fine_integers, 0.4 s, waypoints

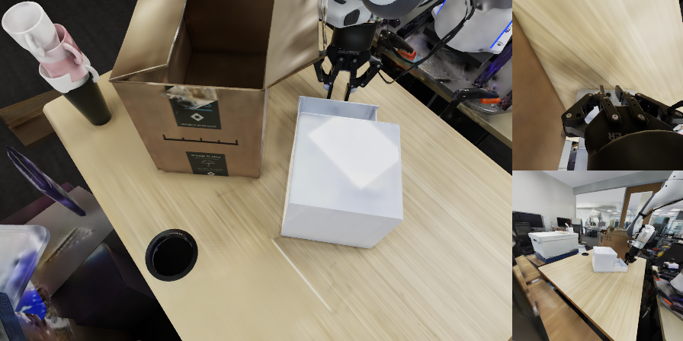R 374 -70 39, 23 18 -96, -64 77 -1, 32. Camera 819 174 620, -30 -34 -89, -75 66 0
37390,-7007,3881,-9782,26850,1380,3241

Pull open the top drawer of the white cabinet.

37956,-4844,11881,-9677,26613,1522,3184
